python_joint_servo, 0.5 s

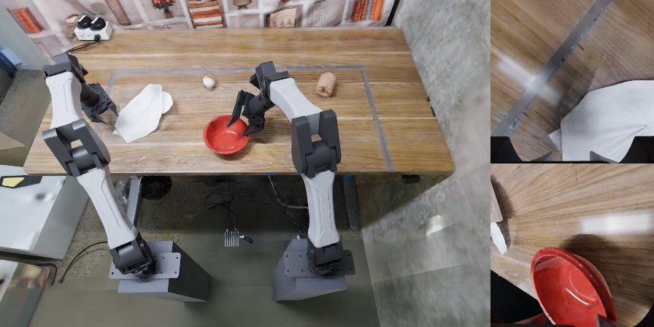R joints 15 130 109 -52 -35 31, 417 -16 77, 8 62 -78, -15 -77 -62, 61. L joints 23 144 140 -69 5 -16, 482 423 67, 31 3 -95, 60 -79 17, 43. Camera -121 -48 858, 46 1 -89, -1 -100 -1
right.servo_j([0.262, 2.271, 1.908, -0.904, -0.611, 0.544])
right.gripper.move(0.061)
left.servo_j([0.402, 2.505, 2.443, -1.213, 0.094, -0.286])
left.gripper.move(0.043)

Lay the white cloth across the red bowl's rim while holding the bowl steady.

right.servo_j([0.171, 2.150, 1.773, -0.903, -0.648, 0.405])
left.servo_j([0.406, 2.552, 2.362, -1.131, 0.092, -0.273])
